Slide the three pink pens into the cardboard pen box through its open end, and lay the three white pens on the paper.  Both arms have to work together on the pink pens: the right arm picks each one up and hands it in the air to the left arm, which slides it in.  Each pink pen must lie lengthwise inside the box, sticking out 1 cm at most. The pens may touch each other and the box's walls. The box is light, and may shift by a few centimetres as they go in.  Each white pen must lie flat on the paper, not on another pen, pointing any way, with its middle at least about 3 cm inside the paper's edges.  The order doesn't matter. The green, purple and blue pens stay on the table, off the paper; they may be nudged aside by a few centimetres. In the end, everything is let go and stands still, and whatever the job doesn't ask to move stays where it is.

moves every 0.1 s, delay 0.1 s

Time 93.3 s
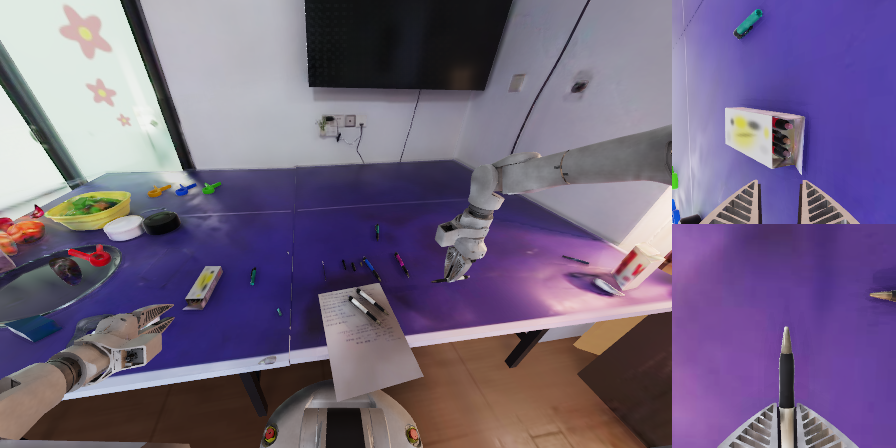C532 R593638383494600500482499598009e616521305 L388634350497553585501585447026e385538209 E500533

R480501492500508500492
R471500491500511499492
R468499490500512499492
R468500490500512499492
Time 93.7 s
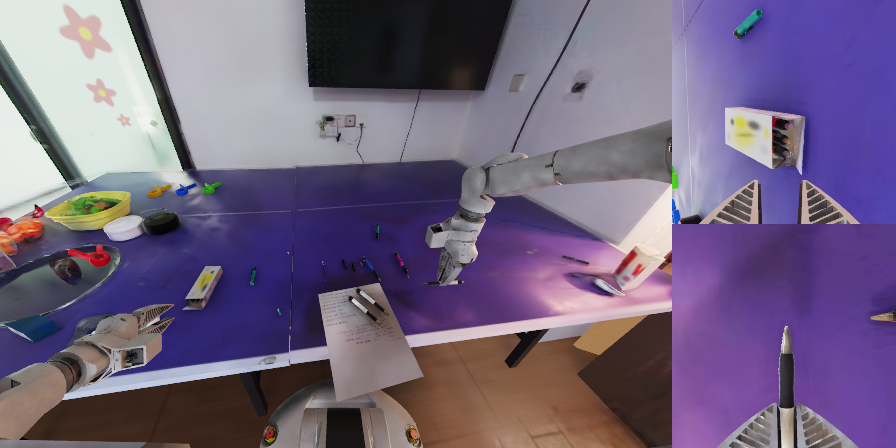C532 R584638380494600500495499600009e615520305 L388634350497553585501585447026e385538209 E500533

R468501489500512500492
R468501488500513499492
R469502487499513499492
R470504486499512499492
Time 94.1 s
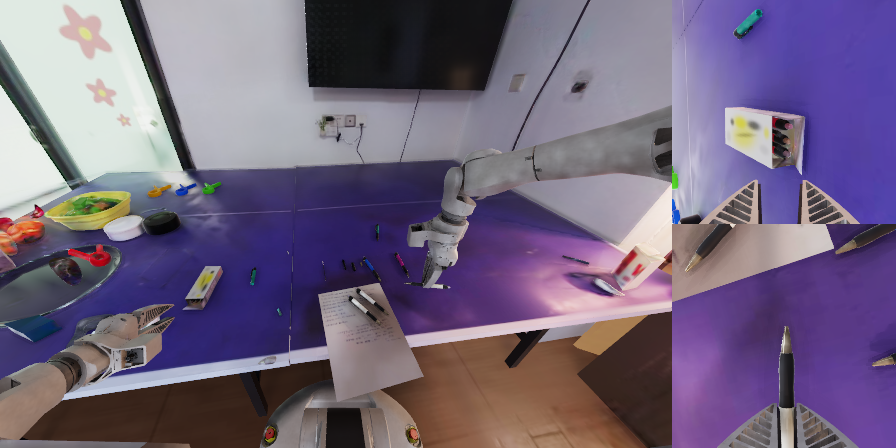C532 R570637377494600502513499599009e612519308 L388634350497553585501585447026e385538209 E500533

R470504487499512499492e489515509
R470504485499512499492e487518510
R471508481498513499492
R471507483498512499492
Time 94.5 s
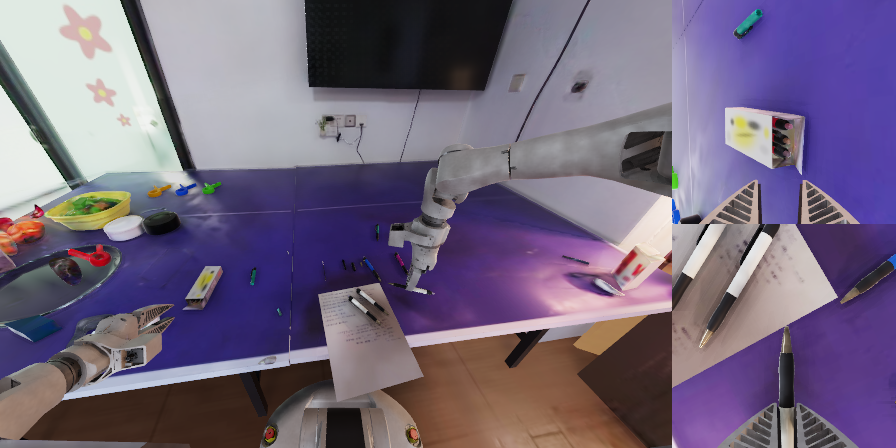C532 R557637374494600504531498595009e606523313 L388634350497553585501585447026e385538209 E500533

R471507484498512499492
R471507484499512499492
R471508483499512499492e479516510
R472509482498512499492e478512509
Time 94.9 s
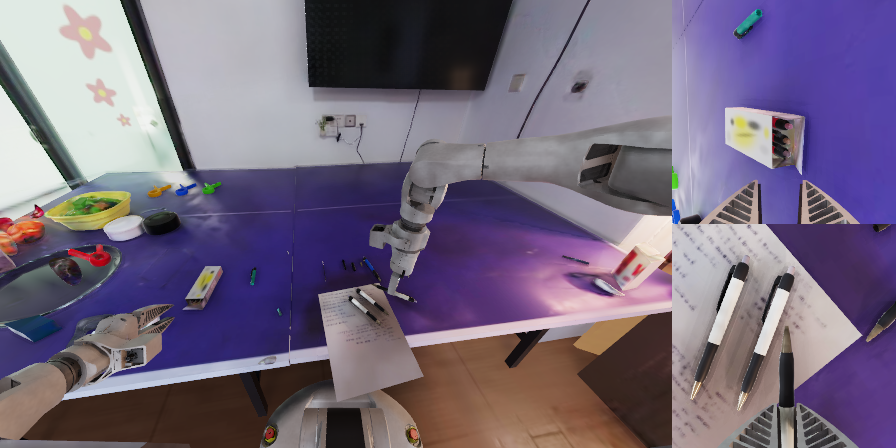C532 R543637369494600505548499588009e599530317 L388634350497553585501585447026e385538209 E500533

R471503490499512499492
R470504489499512499492
R469505489500512499492
R468504491500512499492e482486508
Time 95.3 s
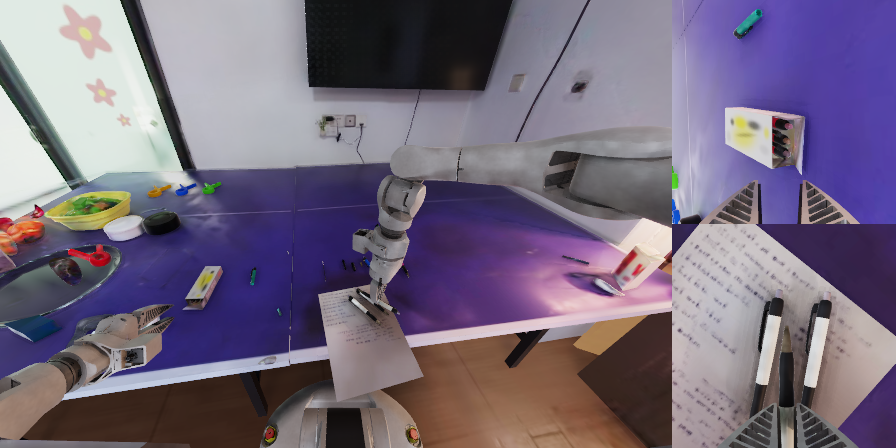C532 R530639363495600504563500578009e591533320 L388634350497553585501585447026e385538209 E500533

R469504493501511499492e482484508
R467500499503509500492
R475510497501505500492
R483518496
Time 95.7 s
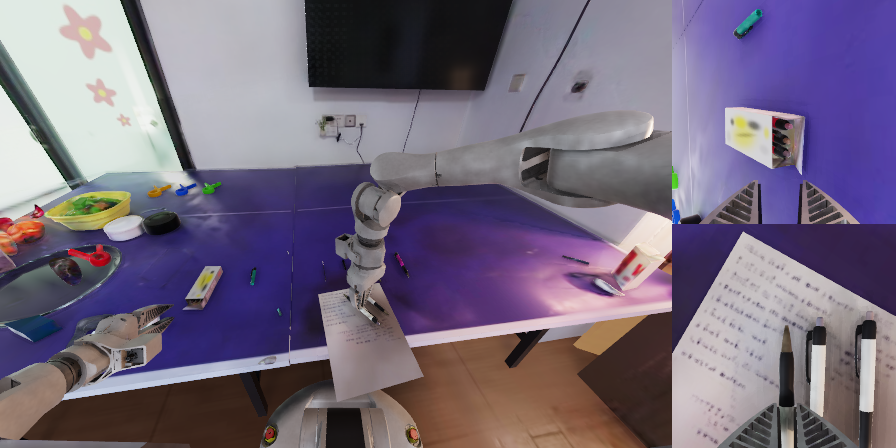C532 R518641359496600505573499568009e584531323 L388634350497553585501585447026e385538209 E500533

R492520496
R498518497
R501514498
R501511498
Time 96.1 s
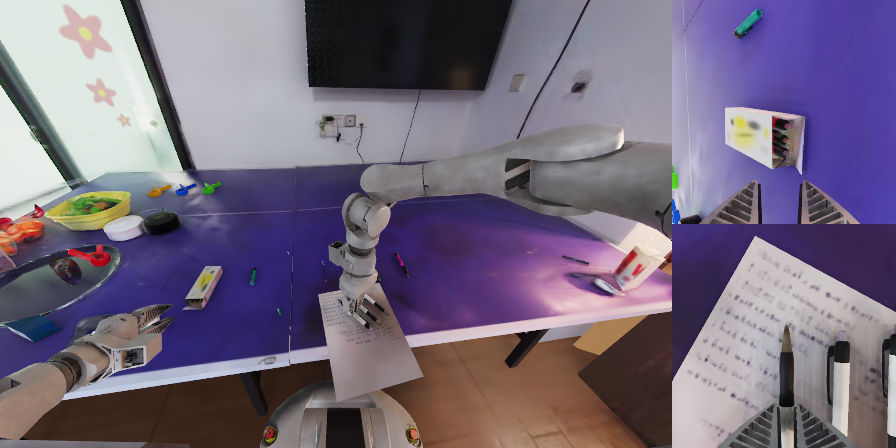C532 R515647359496600505574499567009e581534323 L388634350497553585501585447026e385538209 E500533

R501507499e499499500
R501505499e499497501
R500501502501501500516
R500500502501501500516
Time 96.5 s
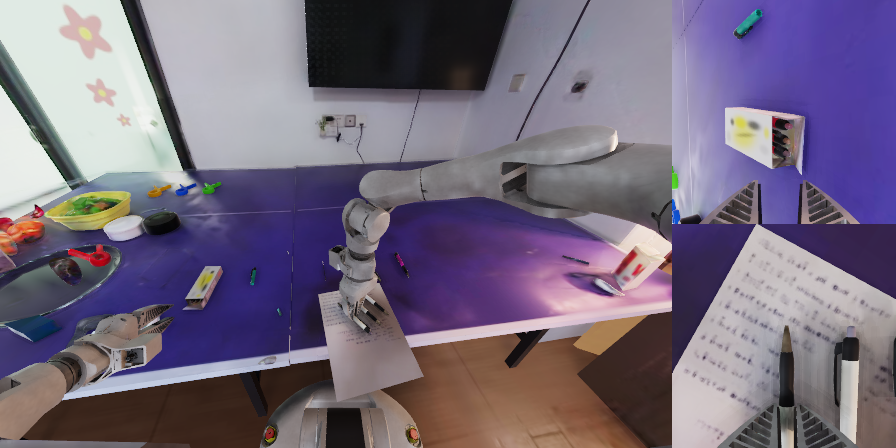C532 R515649358496600504574500567009e580534323 L388634350497553585501585447026e385538209 E500533

R500500500500500500514
hold
R502494500
R502487500
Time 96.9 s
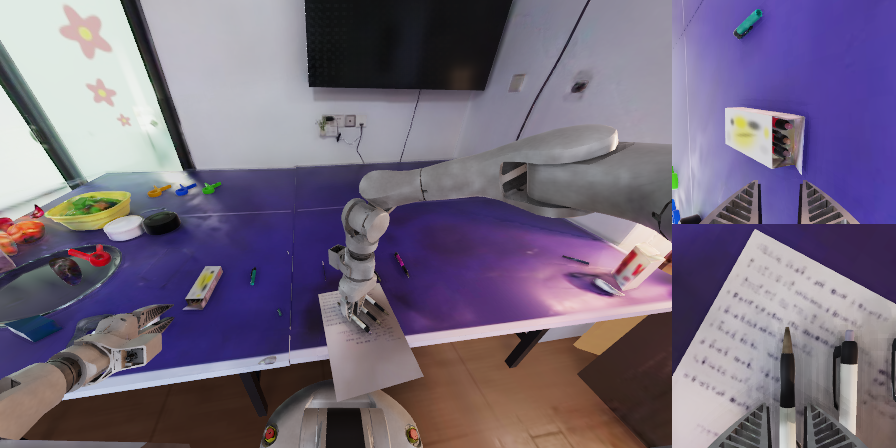C532 R514649358496600505574499567023e581533323 L388634350497553585501585447026e385538209 E500533

R505476499
R508468499
R514465499500500500505
R519466498500500500505
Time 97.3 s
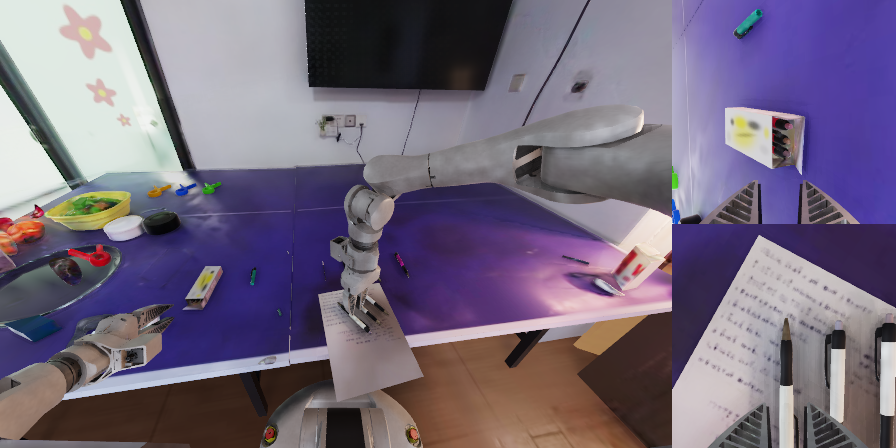C532 R516639357496600504574500567024e584528323 L388634350497553585501585447026e385538209 E500533

R522468497
R523469496e522470492
R524471496e521469491
R522470497
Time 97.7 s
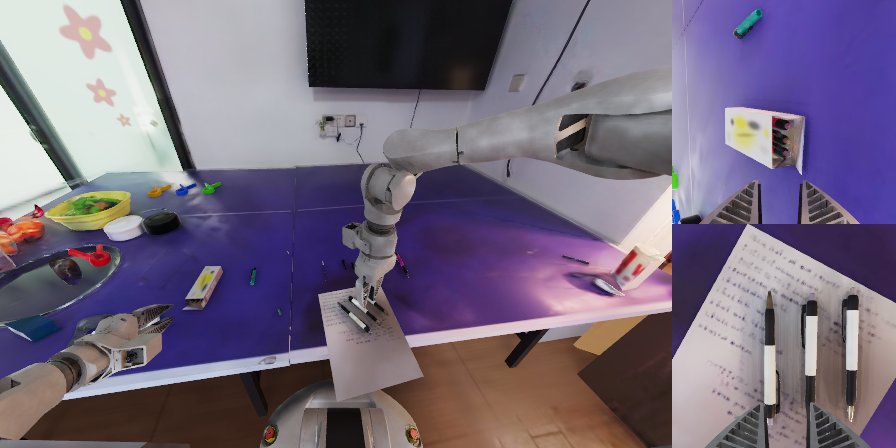C532 R524627355497600504574500567027e591518321 L388634350497553585501585447026e385538209 E500533

R518478498
R513486498
R507494498
R504498499e502493498
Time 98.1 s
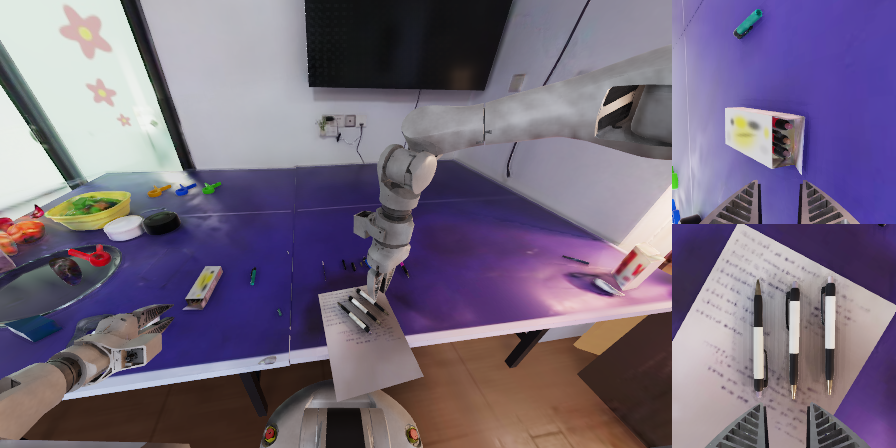C532 R530620354496600505574500567027e597512318 L388634350497553585501585447026e385538209 E500533

R503500499e500495499
hold
hold
hold
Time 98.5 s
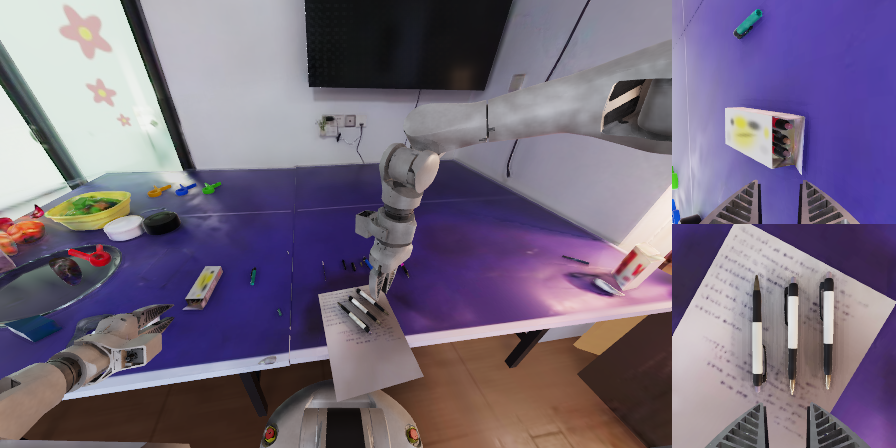C532 R531619353496600504574500567027e597510317 L388634350497553585501585447026e385538209 E500533

hold
hold
hold
hold
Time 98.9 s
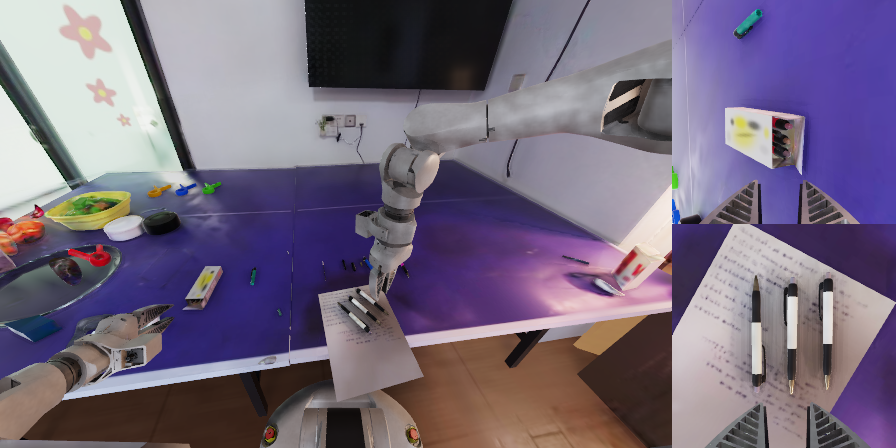C532 R531619353496600504574500567027e597510317 L388634350497553585501585447026e385538209 E500533

hold
hold
hold
hold
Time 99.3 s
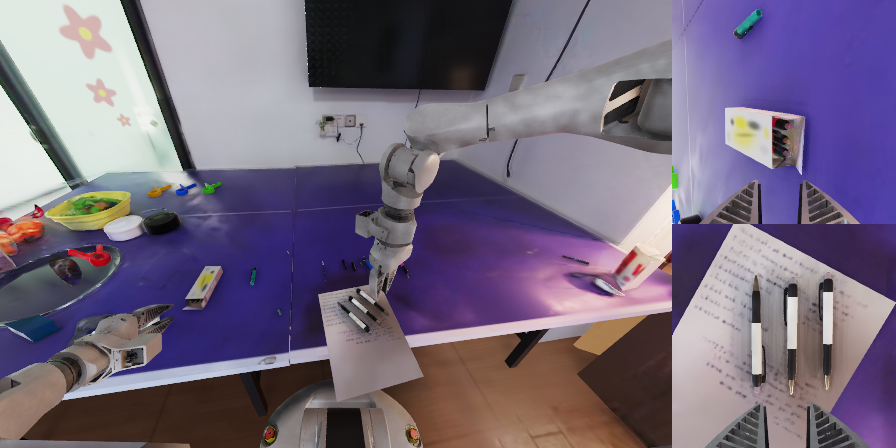C532 R531619353496600504574500567027e597510317 L388634350497553585501585447026e385538209 E500533

hold
hold
hold
hold
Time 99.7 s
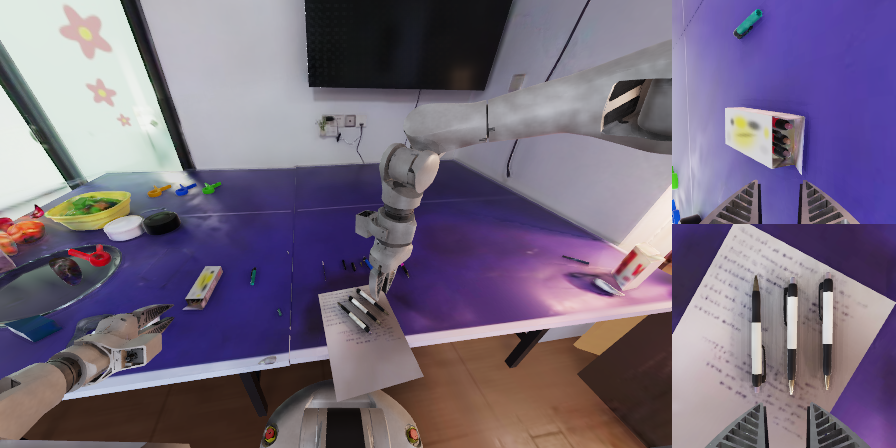C532 R531619353496600504574500567027e597510317 L388634350497553585501585447026e385538209 E500533

done
